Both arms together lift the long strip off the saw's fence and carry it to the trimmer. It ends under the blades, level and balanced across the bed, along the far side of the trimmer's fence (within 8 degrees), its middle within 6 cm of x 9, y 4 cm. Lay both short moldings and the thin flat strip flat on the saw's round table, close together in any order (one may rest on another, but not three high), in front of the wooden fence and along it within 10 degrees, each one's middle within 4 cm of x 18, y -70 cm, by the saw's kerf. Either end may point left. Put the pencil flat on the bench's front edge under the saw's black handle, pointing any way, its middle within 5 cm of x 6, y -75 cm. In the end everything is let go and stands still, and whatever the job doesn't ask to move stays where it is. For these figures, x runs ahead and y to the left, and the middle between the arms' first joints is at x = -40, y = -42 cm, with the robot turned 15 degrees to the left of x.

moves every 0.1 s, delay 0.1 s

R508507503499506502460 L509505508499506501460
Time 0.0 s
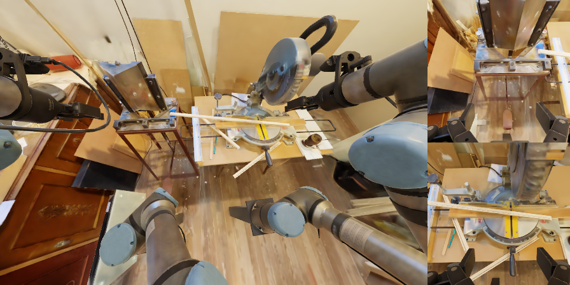C562 R580585333496587548600499510087 L398587315495588547599500511087

R515514507498512505460 L519511516497512503460
R526524511496521508462 L533519527495520504462
R530528513495524509478 L539523532493524505479
R533532514495527510493 L545526538493528506494
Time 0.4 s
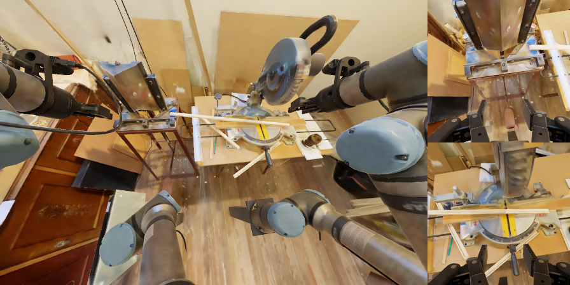C562 R587591335498589546600506493051 L405591321499590544600504494051

R533532515495526510500 L546526539493529507500
R533532515495527511500 L546526540493529507500
R533532515495527510500 L546526539493529506500
R532532515495527510500 L546526539493529506500
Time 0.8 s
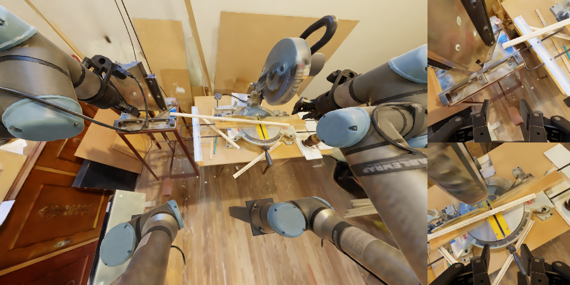C562 R599602340501591541590517459047 L422601335506594535591510459048

R532532515495527510500 L547526539493529506500
R531532517495527510500 L546526540493529507500
R529532518495527510500 L546526540493529507500
R524532521494527509500 L546527539493529507500
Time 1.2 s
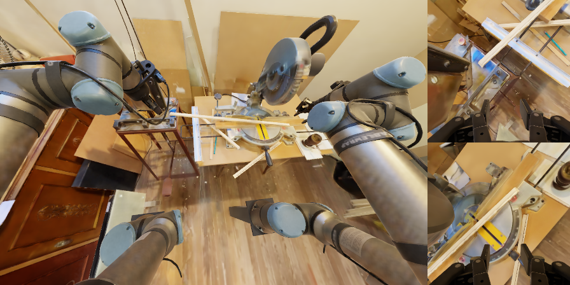C562 R610614346502594534568524430047 L439610349509597523568511428048

R521531524494527509500 L547527539493529507500
R514532530494527508500 L547529539492529506500
R509534534494527508500 L546530539492528506500
R503538539493528507500 L545534538493528506500
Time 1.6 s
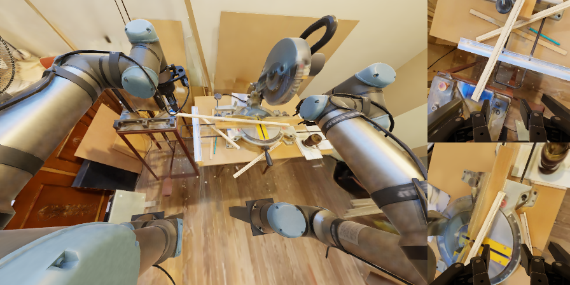C562 R617626355502597526537523410047 L456620363507599511537508407048

R501542541493528507500 L544537537493528507500
R499547538494523506500 L536542531494523505500
R499550533495518505500 L529544525495518504500
R498544521497510503500 L516542513498510502500
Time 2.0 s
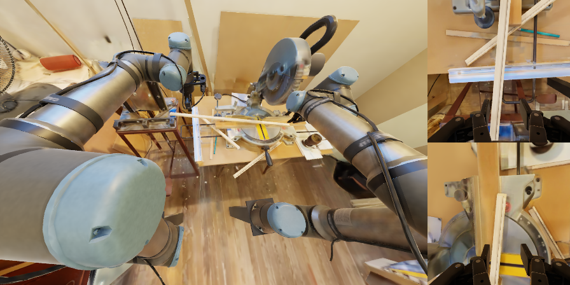C562 R618642369501598517505517402047 L471634375502600501505501400048

R499537514499505501500 L510537508499506501500
R499520505 L503522502
R500509502 L502510501
hold
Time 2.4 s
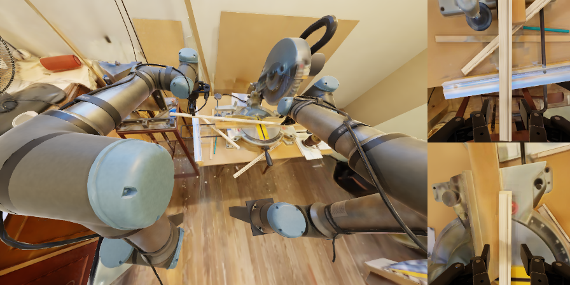C562 R618654374500599516498516401047 L474645378500600500498500400048

hold
R500511501500500500486 L502501499500500500494
R501521503500500500486 L503502498500500500494
R501528503500500500487 L503513498500500501494
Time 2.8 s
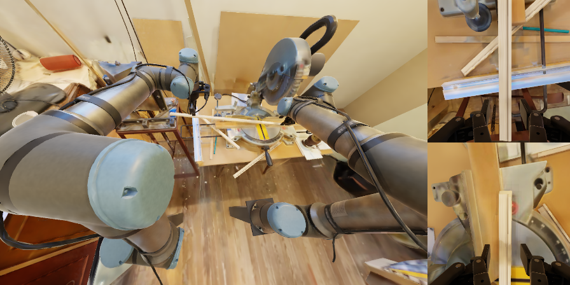C562 R618655374500599516498516401040 L475646378500600500498500400044

R501525503 L502522499
R501516501 L500527500
R501508501 L500524500
R501502500 L500515500
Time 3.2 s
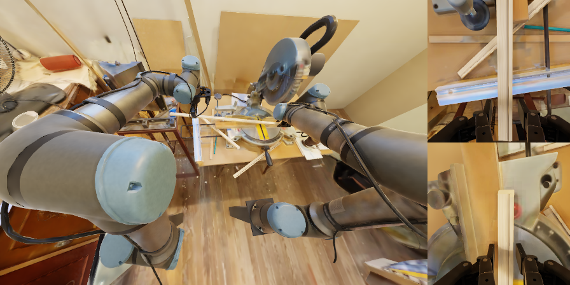C562 R618663375500599516498516401033 L475653377500600500498500400041

L500508500
R500501500500500500466 L500502500500500500460
R500501500500500500466 L499501500500500500460
R500501500499500500467 L499500500500500500461
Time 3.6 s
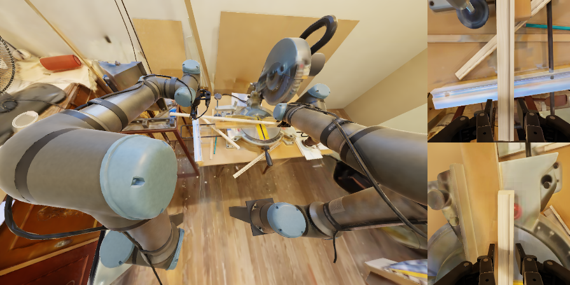C562 R618663375500599516498516401027 L475656378500600500498500400031

R500501500499500500478 L499500500500500500476
R500501500499500500478 L500500500500500500477
R500501500500500500477 L500500500500500500477
hold
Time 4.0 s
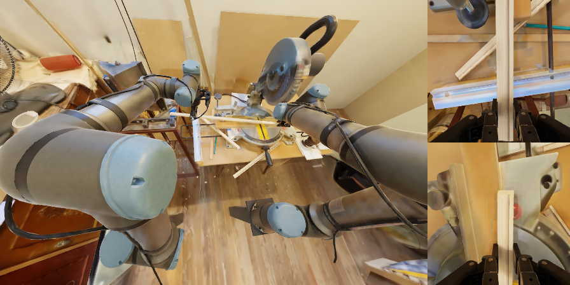C562 R618663375500599515498515401022 L475656377500600500498500400023

R500494499 L500494499
R500488498 L501488498
R500478496 L501478496
R501472496 L501471496
R500468489 L501467489
R499468484 L500466484
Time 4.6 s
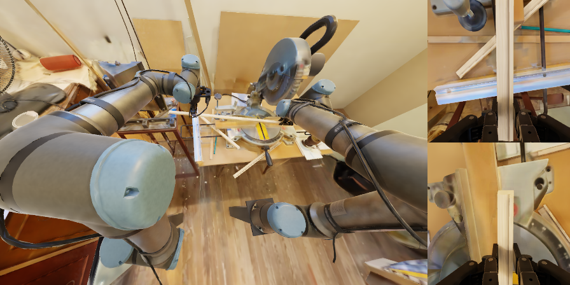C562 R618656373500599515498515401022 L475649376500600499498499400023

R494475473 L494472473
R489484466 L490480465
R476494458 L476491456501500501490
R466497457501499501490 L467495453
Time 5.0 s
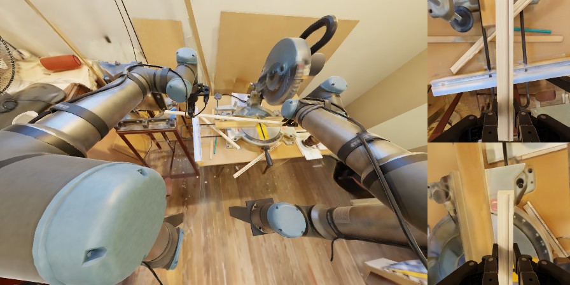C562 R615649363500599515498515401022 L473640366500600500498500400023

R457499462 L458499457501499501490
R456497471 L456498465
R450495479500499499490 L451498472500498499490
R447495481500498499490 L447497473
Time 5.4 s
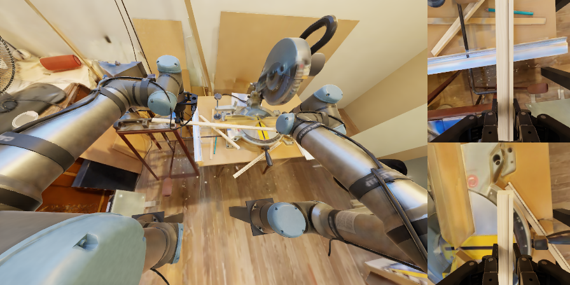C562 R600648350499599516499516401022 L458640351499600500499500400022

R441493485 L442497476501498499490
R438493487501498499490 L438497478501498499490
R434492490501498498490 L435497481
R434493492 L435498483500498499490
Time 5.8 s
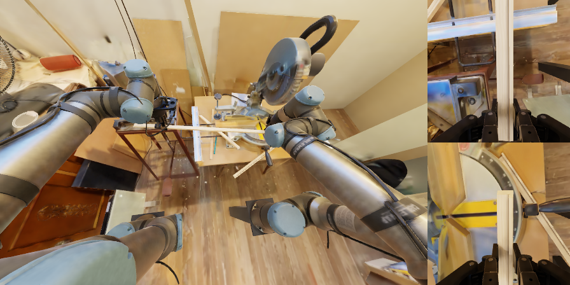C562 R579646345500599516501516401022 L436639343500600501501501400022

R438493495500498499490 L439498486500498499490
R442493497 L442498488
R448493500500498499490 L448498491501498499490
R451494500 L451499493
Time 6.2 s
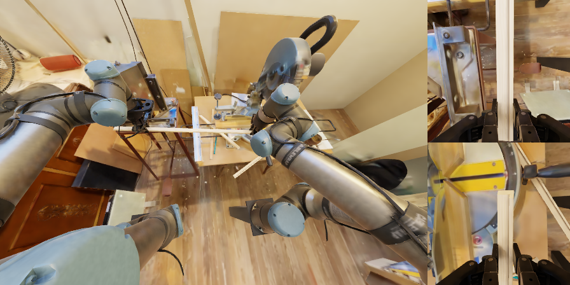C562 R557644344501599516504516401022 L414639338502600500504500400022

R447493504500498498490 L447498496500498499490
R439492505 L440498498
R433491510500498499490 L434497501500498498490
R433491511500498499490 L434497502
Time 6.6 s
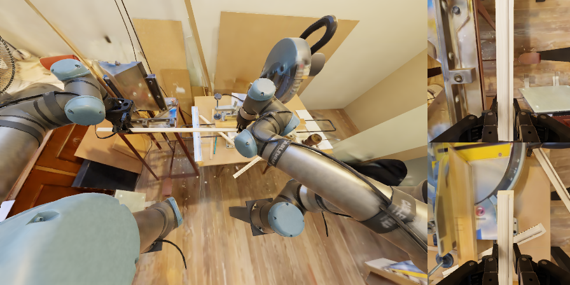C562 R536641345503599516506516401022 L394639336503600500506500400022

R434490514 L435496505500498498490
R434490514500498499490 L435496507
R435489518 L436494511500498499490
R436488521500498499490 L436492513
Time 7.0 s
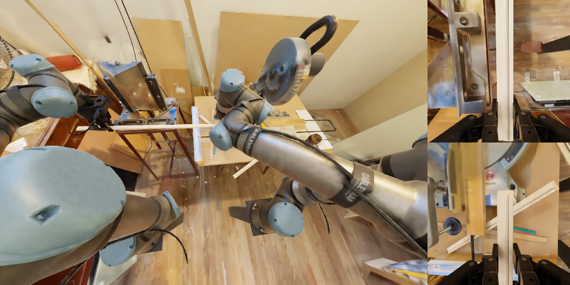C562 R512638350503599516509515402022 L370638338505600500508500400022

R442488525 L443491518500498499490
R448489527 L449491521
R461495527500499499490 L461496523
R469499526 L469501522
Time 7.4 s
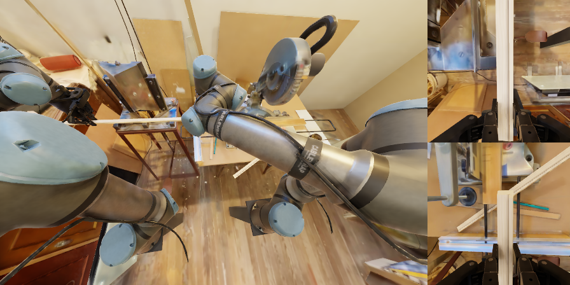C562 R494635358504599516510515402022 L352635344506600500509500400022

R478507525 L478509522
R481511525 L482512523
R485516524 L486516522500499500490
R488517523 L488517522
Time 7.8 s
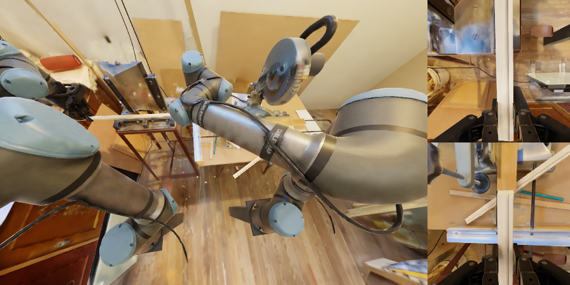C562 R484637369505599516511515402022 L342638353506600500510500400022

R491519519 L491519519
R492519516 L493520517
R495521511 L495522511
R496523507 L497523507
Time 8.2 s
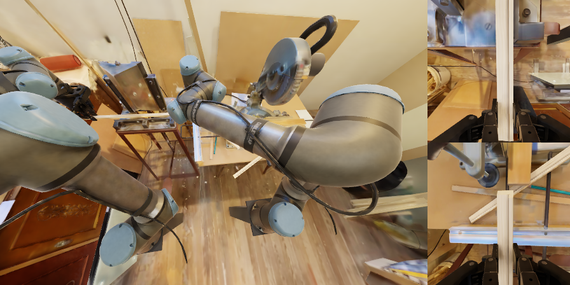C562 R480644375505599516511515402022 L338645359506600500510500401022

R499521503 L499521503
R500517501 L500517501
R500510500 L500510501
R500505500 L500505500
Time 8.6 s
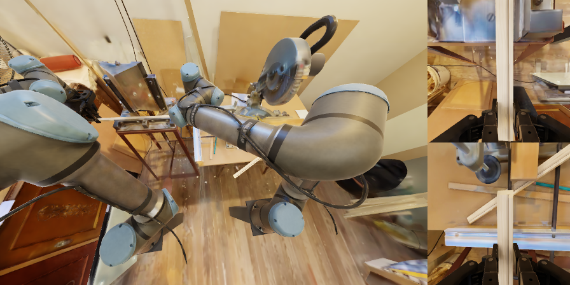C562 R480651377504599516511515402022 L338652361506600500510500401022

R500502500500499500524 L500502501500500500524
R500501500500499500524 L500501500500500500524
R500501500500499500524 L500501501500500500524
R500500500500500500516 L500500500500500500515
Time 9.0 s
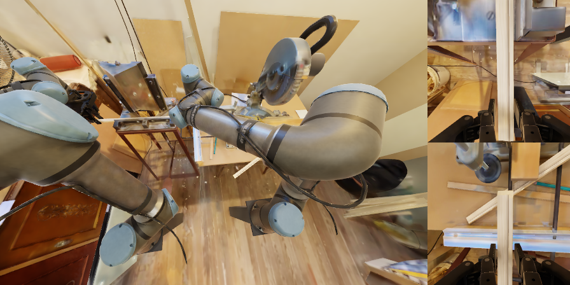C562 R480652377504599516512515402036 L338653361506600500510500401037

hold
hold
hold
R500483497 L500481499
R500466493500498500500 L500462498
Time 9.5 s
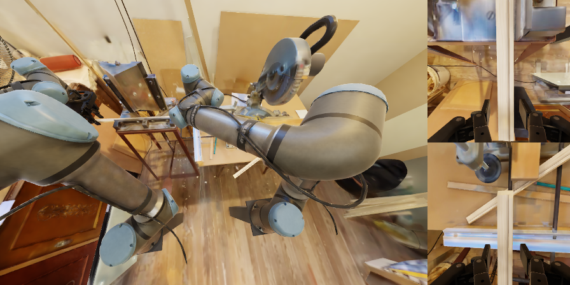C562 R480652377505599516512515402046 L338653361506600500510499401046

R504456489499492500500 L500447488
R509460487498486500500 L500448478
R517473484496478500500 L500460458
R523481483495472500500 L500470446
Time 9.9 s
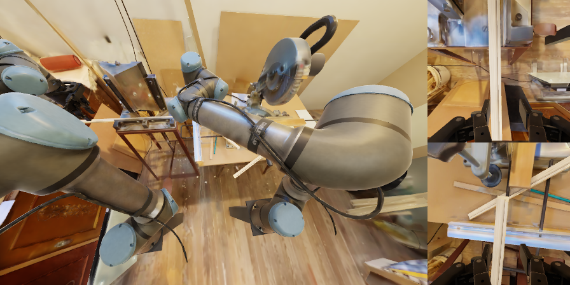C562 R482639373503599514523513404046 L338637355506600500510499401046

R527492482494468500500 L501485443
R527495483493468500500 L501491452
R527499484494469500500 L500497473
R528501484494469499500 L500498488
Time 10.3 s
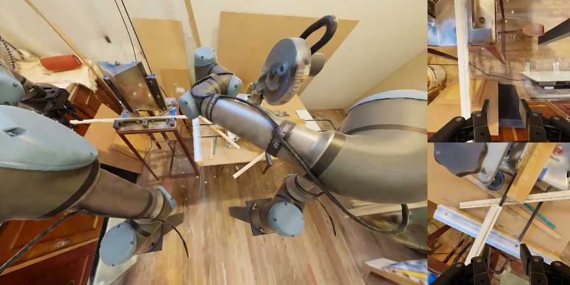C562 R491636366499600506558506419046 L338631337506600500510500401046

R528503483494469499500
R528503483494468499500
R528503483494468500500
R528504484494468500500
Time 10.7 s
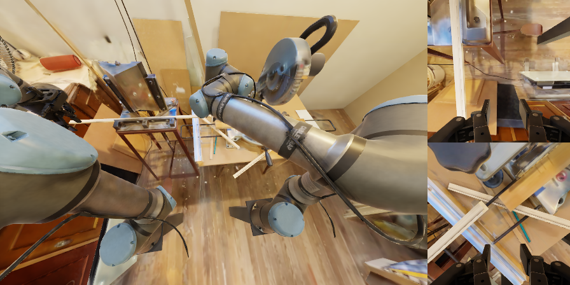C562 R501637360499600498585500448046 L338631336506600500510500401046

R528504484493469500500
R528505484494469500500
R528505484494468500500
R528505484494468500500
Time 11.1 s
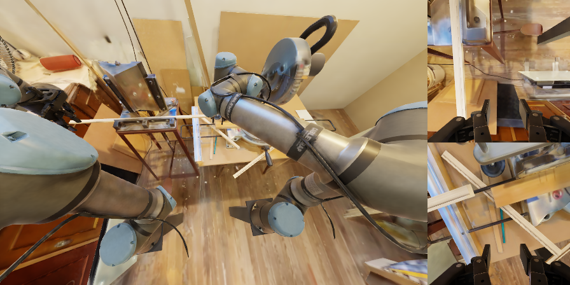C562 R511640354502599490599497485046 L338631335506600500510500401046

R528506484494468500500
R529508483494469500500
R530512482494468499500
R531514482494469499500
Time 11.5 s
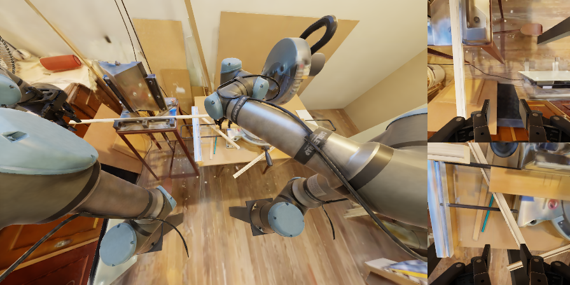C562 R522643348507598484597497526046 L338631335506600500510500401046

R529523483495472499500
R527530483495475500500
R519535486497484500500
R513534489499491500500
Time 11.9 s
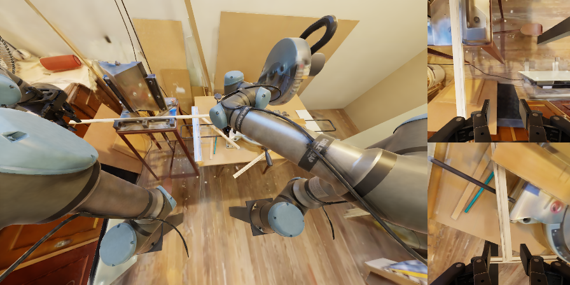C562 R531650342514597481584499554046 L338631335506600500510500401046

R505521495
R502509498
hold
hold
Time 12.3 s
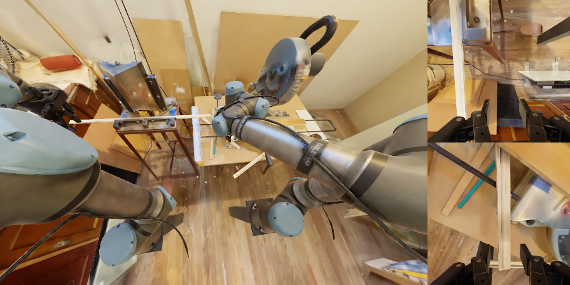C562 R534659339515597481579499561046 L338631335506600500510500401046

hold
R499501501
R498502501500500501500
R499512500
R501521497
R504525495
R504522496
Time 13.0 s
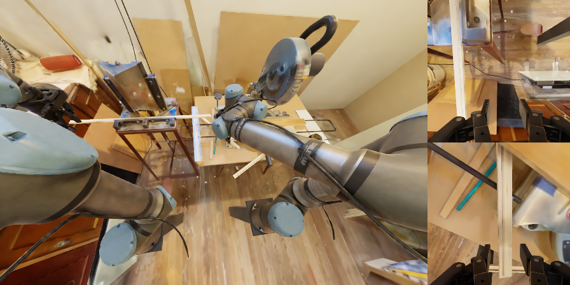C562 R534663339515597481579500561046 L338631335506600500510500401046

R502513497
R501508498
R500502499500500500460
R500501500500500500460
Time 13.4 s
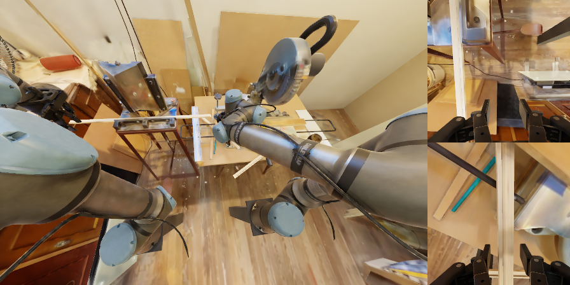C562 R535668338515597481579500561046 L338631335506600500510500401046

R500501500500500500460
R500501500500500500471
R500500500500500500478
R500500500500500500478
